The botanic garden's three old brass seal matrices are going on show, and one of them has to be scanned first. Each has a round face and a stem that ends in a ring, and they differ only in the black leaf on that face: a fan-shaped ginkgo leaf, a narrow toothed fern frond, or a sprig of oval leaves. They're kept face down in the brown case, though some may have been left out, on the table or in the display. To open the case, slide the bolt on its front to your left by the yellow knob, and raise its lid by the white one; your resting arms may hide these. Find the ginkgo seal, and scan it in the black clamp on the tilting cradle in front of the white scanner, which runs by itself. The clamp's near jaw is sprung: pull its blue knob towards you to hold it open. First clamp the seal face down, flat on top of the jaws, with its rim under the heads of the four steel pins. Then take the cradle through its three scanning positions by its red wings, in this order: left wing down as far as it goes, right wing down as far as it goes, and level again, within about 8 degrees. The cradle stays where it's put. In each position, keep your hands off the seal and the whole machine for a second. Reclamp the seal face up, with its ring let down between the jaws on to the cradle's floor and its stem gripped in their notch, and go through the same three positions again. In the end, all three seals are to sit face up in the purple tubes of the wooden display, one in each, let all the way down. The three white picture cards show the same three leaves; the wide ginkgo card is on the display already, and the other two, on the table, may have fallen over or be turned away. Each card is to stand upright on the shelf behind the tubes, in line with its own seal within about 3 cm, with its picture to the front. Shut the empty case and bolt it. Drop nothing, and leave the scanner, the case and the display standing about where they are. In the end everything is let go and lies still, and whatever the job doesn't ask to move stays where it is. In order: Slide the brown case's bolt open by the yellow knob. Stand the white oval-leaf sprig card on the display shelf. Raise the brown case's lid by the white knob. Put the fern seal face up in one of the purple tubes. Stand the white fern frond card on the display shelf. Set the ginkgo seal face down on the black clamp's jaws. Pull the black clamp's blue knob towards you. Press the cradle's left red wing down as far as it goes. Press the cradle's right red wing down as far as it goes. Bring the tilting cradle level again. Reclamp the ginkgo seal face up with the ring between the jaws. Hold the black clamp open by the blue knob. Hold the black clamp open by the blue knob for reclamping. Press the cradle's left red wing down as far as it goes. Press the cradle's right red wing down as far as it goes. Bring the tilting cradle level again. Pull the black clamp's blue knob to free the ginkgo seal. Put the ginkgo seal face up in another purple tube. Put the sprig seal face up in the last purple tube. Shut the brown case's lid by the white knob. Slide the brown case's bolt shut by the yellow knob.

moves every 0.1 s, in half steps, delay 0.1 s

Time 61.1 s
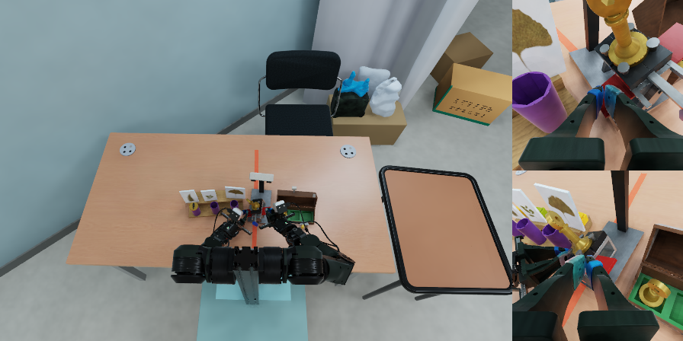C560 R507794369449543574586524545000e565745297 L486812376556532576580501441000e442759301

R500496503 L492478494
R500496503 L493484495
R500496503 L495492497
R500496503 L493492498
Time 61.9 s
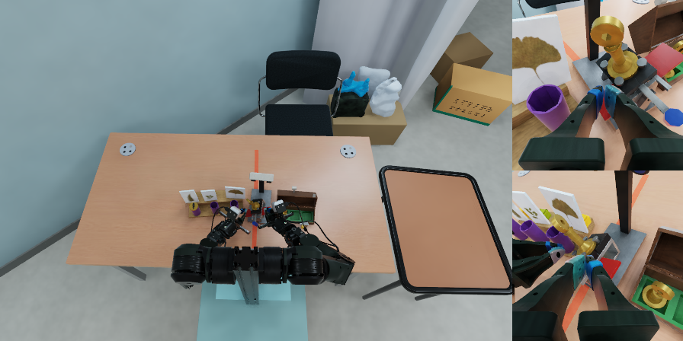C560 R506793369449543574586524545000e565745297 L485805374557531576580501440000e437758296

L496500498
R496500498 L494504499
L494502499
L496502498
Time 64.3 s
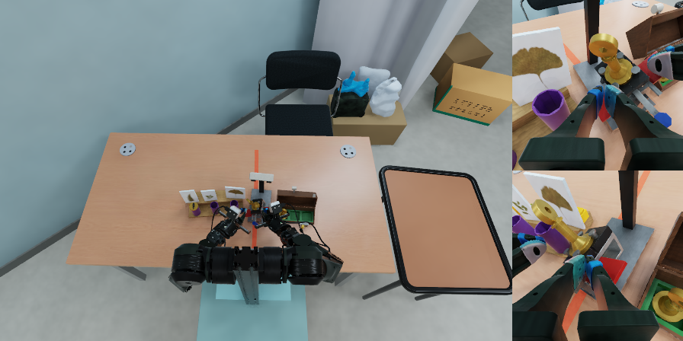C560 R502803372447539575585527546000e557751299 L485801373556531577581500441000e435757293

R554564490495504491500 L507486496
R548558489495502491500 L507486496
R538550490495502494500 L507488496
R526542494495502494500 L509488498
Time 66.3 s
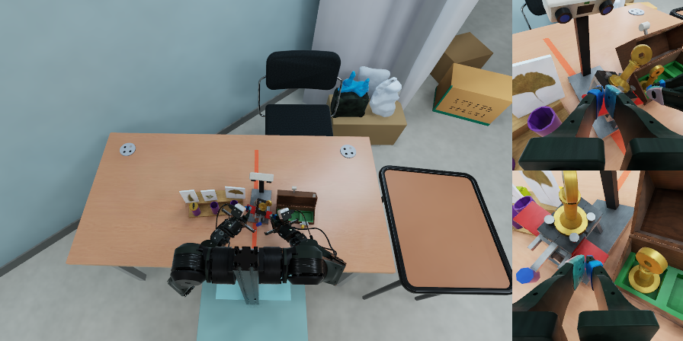C560 R512809368449542575586525545000e559749297 L490793372555532577581501442000e435757290

R510488497 L512492498
R507492499e503500487 L506496498
R507498499e500502490 L506498498
R506500501 L504500499
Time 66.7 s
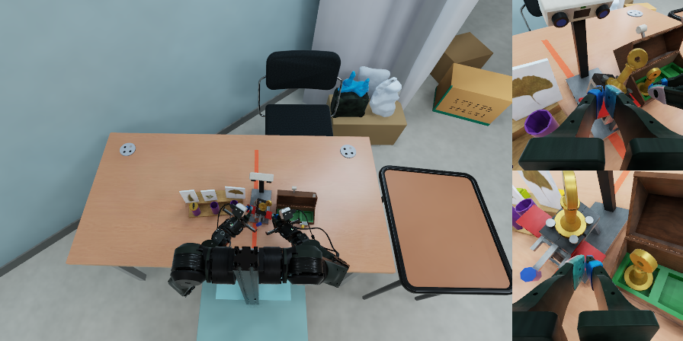C560 R515807367450543575587523544000e561748296 L491792372555531577581501442000e435757290

L504500499
L504500499
hold
hold
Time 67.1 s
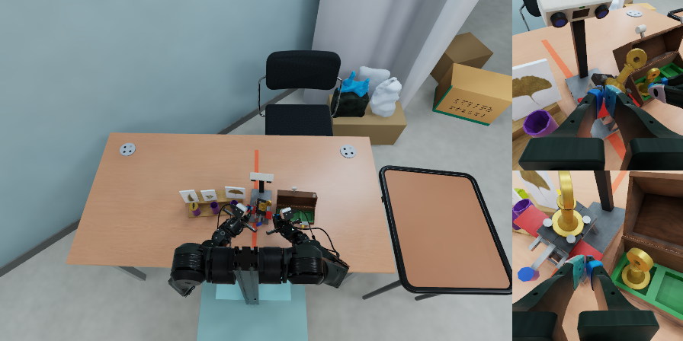C560 R514808367450543575587523544000e561748295 L492792372555531577581500442000e435758290

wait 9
L508516506
L514534514
L512550518
L505554519
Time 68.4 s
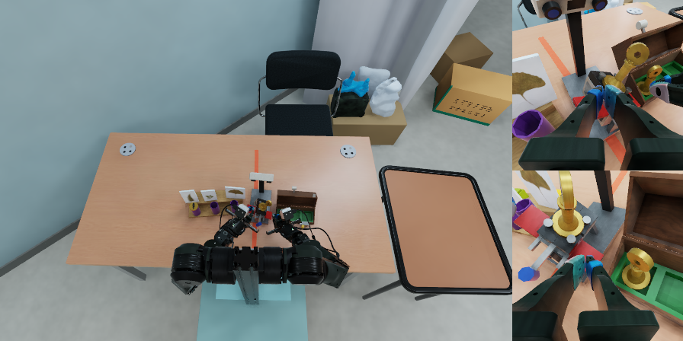C560 R514807367450543575587523544000e561748295 L494798374555531577581500442000e438758293

L500540513
L486528509
L473532504
L471538503497498505500
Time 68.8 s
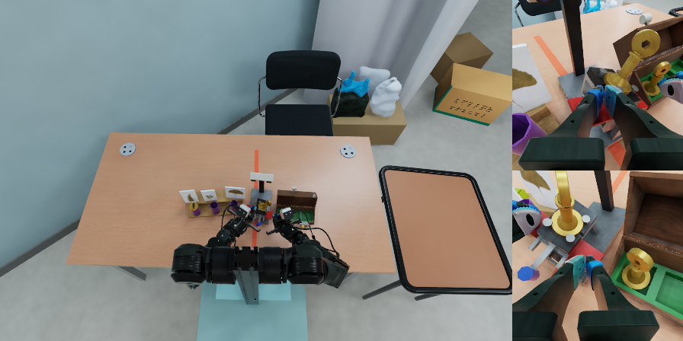C560 R514807367450543575587523544000e561748295 L495802376557528577580500441000e442759297

L473534502497498505500
L473530502497496505500
L476524502
L477520503
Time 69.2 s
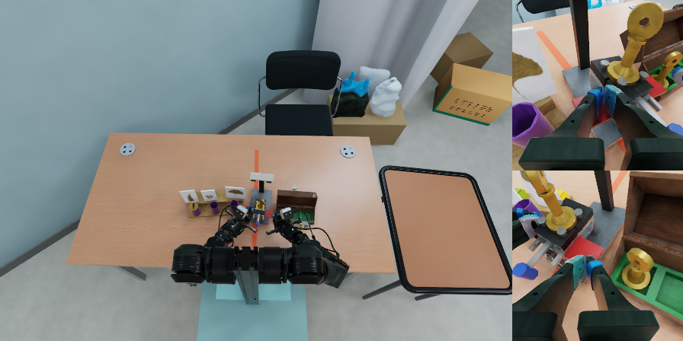C560 R514807367450543575587523544000e561748295 L492805376557528577581500441000e442759298

L477518503
L474518503
L474518503
L477516503
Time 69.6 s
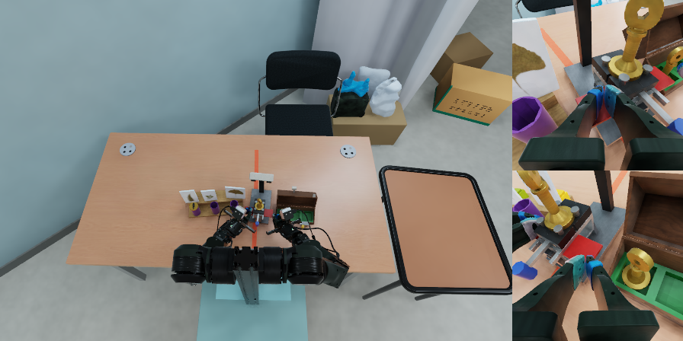C560 R514807367450543575587523544000e561748295 L491807376557528577580500440000e442759299

L480516501497498505500
L480514501497498505500
L482514500497498505500
L482512500497498505500
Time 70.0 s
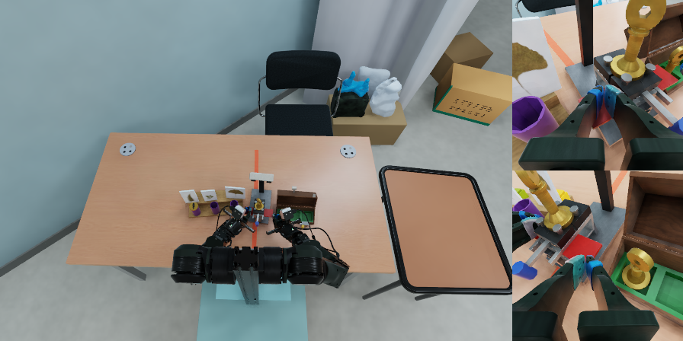C560 R514807367450543575587523544000e561748295 L490807377557528577580500440000e442759300

L487510500
L492508499
L497504500
hold
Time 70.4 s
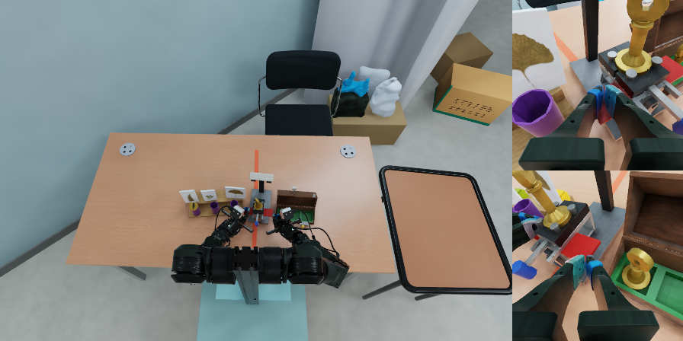C560 R514807367450543575587523544000e561748295 L488808377556530577581501441000e441759300

hold
hold
R494488502 L499490496
R487476503 L497478490
R475468513 L497460484
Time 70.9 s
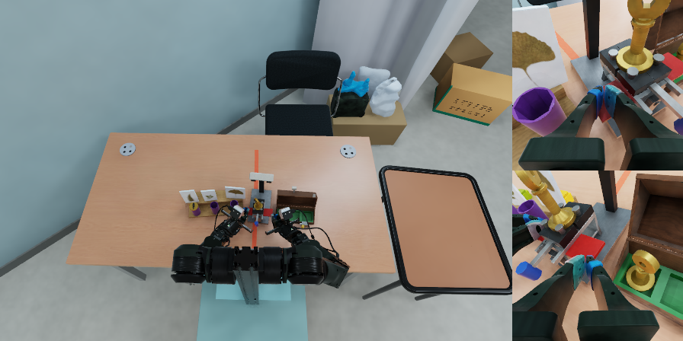C560 R511805367449543574586525545000e561749295 L486809376555534577581502441000e439758298

R469468523 L502442483505500493500
R477492522 L504448489505500493500
R487510521 L505466493505500493500
R500526513 L506476498503500495500
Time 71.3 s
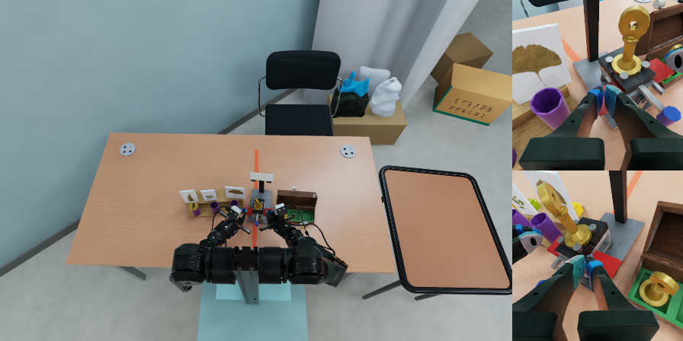C560 R507804370449543575586525544000e559750297 L485802373555533577581501442000e435757293

R500524510 L506480498
R498516510 L507480499505502496500
R504514507 L506484501
R510514502 L506486501
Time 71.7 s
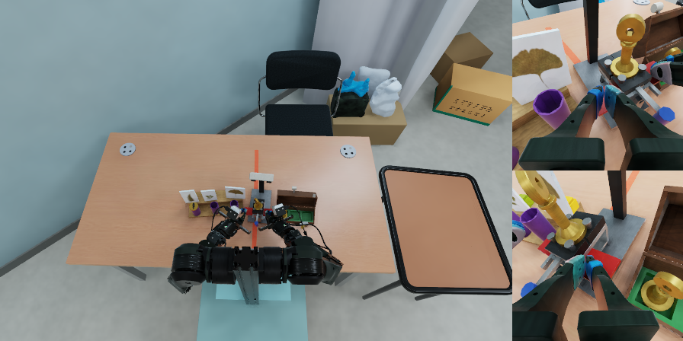C560 R506807371450543575586525544000e556751298 L485801373555533577581501442000e434757292

R513516500 L508488501
R513520497 L508488501
R510518497 L508488501
R510514497496500495500 L508488501
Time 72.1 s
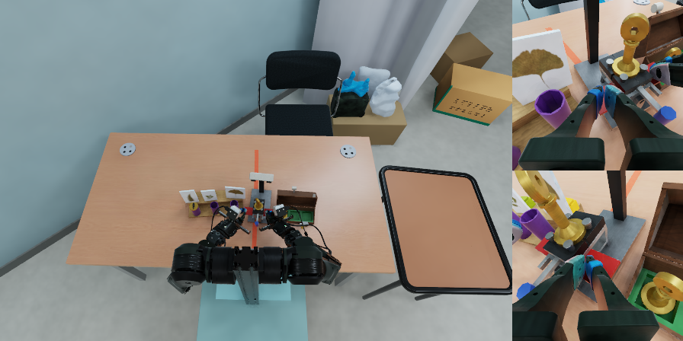C560 R507808371449541576586525545000e556751299 L485801373555533577581502442000e434757292

R509512498 L507490499
R509512498 L506494501
R509512498 L503496500
R509510498
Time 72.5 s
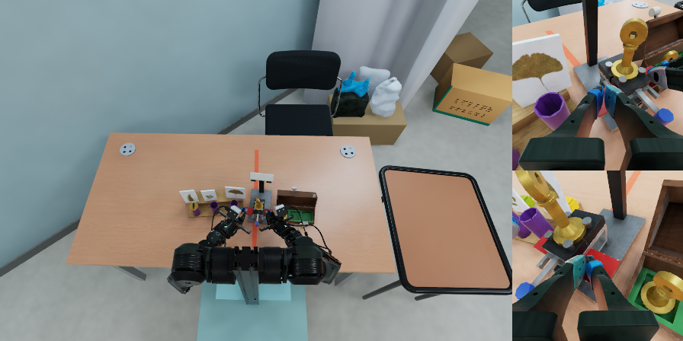C560 R507808371448541575586525545000e556752299 L485800373555531577581501441000e434757292

R509508498
R506506498
R504504499
R503504500
